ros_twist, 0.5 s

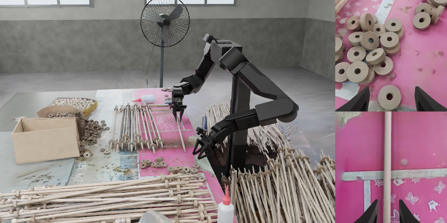R 254 -55 52, 2 50 -87, 100 -2 2, 22. L 226 438 65, 73 23 -65, 29 -96 -1, 49. Camera 508 1850 811, -9 -93 -34, -100 10 0

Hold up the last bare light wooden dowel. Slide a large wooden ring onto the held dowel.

right_twist: {linear: {x: 0.001, y: -0.001, z: -0.002}, angular: {x: 0.00, y: 0.00, z: 0.00}}
right_gripper: {position: 0.024}
left_twist: {linear: {x: 0.001, y: 0.000, z: 0.001}, angular: {x: 0.00, y: 0.00, z: 0.00}}
left_gripper: {position: 0.049}
